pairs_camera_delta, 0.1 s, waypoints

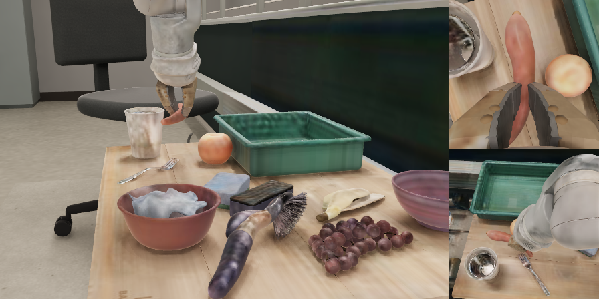R -97 -78 1021, 3 78 62, 100 4 -9, 23. Camera 288, 0 -97 -25

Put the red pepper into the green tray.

position x=+24 y=-7 z=+9 rotation rx=+0.1 ry=+0.1 rz=-0.3 grip=-4
